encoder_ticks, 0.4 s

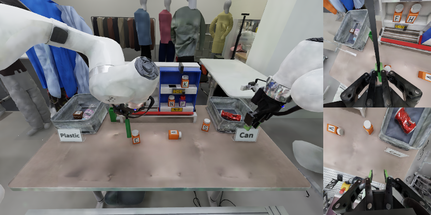R joints 38 -45 -32 -153 -24 121 6, 381 -376 180, 17 6 -98, 35 -94 0, 43. L joints -86 -13 41 -132 53 118 -93, 464 159 176, 50 35 -79, 41 -90 -15, 11. Camera -58 15 561, 83 -3 -55, -2 -100 2
2484,1536,1680,306,1774,3430,2116,43,1070,1900,2518,544,2655,3386,995,11

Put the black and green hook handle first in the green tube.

2484,1536,1680,306,1774,3430,2116,42,1129,1842,2486,489,2804,3349,902,0
